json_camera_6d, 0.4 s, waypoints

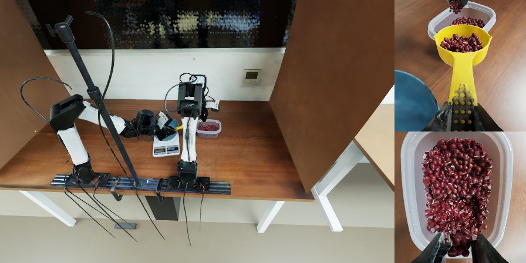R 43 -78 1078, 20 75 63, -9 65 -75, 19. L -134 -4 990, 77 3 64, 51 59 -63, 18. Camera 817, -2 -72 -69
{"right": {"position": [0.043, -0.078, 1.078], "rotation": [0.975, -0.093, -0.200, -0.092, 0.653, -0.752], "gripper": 0.019}, "left": {"position": [-0.134, -0.004, 0.990], "rotation": [0.392, -0.809, -0.439, 0.505, 0.588, -0.632], "gripper": 0.018}}

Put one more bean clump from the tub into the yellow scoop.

{"right": {"position": [0.042, -0.089, 1.072], "rotation": [0.979, -0.074, -0.190, -0.090, 0.678, -0.730], "gripper": 0.006}, "left": {"position": [-0.133, -0.004, 0.990], "rotation": [0.392, -0.809, -0.438, 0.505, 0.588, -0.632], "gripper": 0.003}}
